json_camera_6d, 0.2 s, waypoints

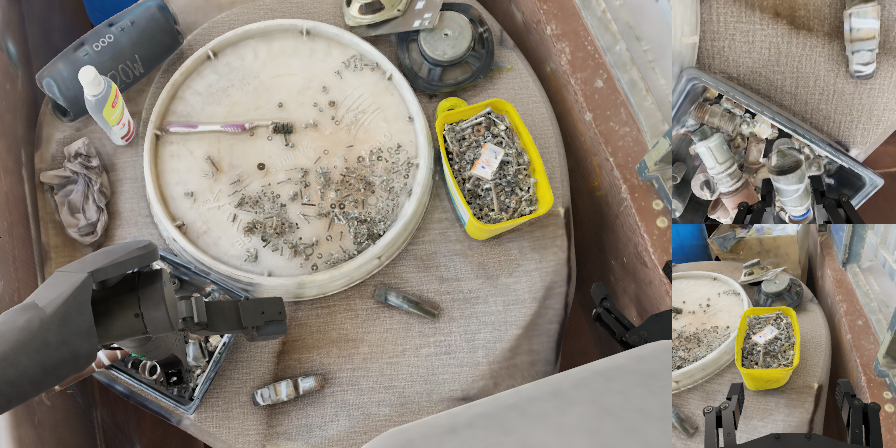R 302 59 713, -27 -76 59, 96 -27 10, 72. L -185 159 855, 0 34 94, 20 92 -33, 28. Camera 915, 0 -33 -94
{"right": {"position": [0.302, 0.059, 0.713], "rotation": [-0.087, -0.595, -0.799, 0.958, -0.271, 0.097], "gripper": 0.072}, "left": {"position": [-0.185, 0.159, 0.855], "rotation": [0.980, -0.187, 0.071, 0.200, 0.921, -0.334], "gripper": 0.028}}

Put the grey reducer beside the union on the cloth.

{"right": {"position": [0.302, 0.059, 0.713], "rotation": [-0.088, -0.594, -0.799, 0.958, -0.272, 0.096], "gripper": 0.072}, "left": {"position": [-0.165, 0.146, 0.825], "rotation": [0.978, -0.197, 0.068, 0.208, 0.922, -0.328], "gripper": 0.000}}
